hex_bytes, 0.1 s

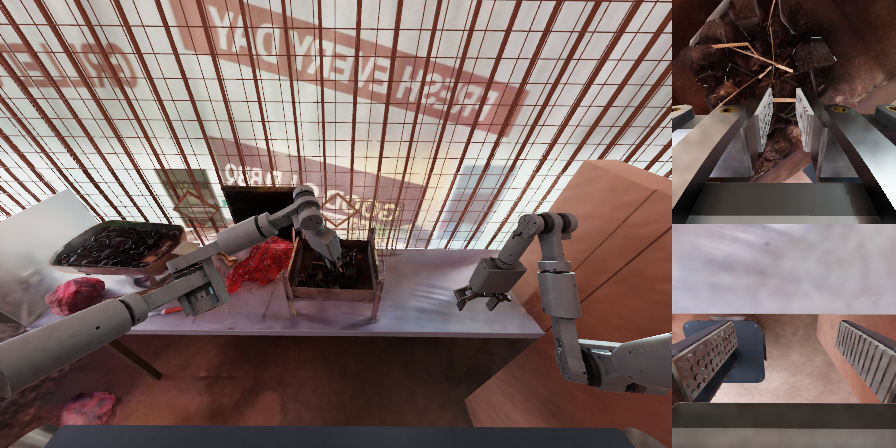R 425 614 374, 0 100 0, 100 0 -1, 81. L -10 551 488, 18 96 23, 76 1 -65, 20. Base. Camera 747, 0 61 79, 100 0 0

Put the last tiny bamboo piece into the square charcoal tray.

8008008008008008000007D97F88608097F87FEC6B800800800
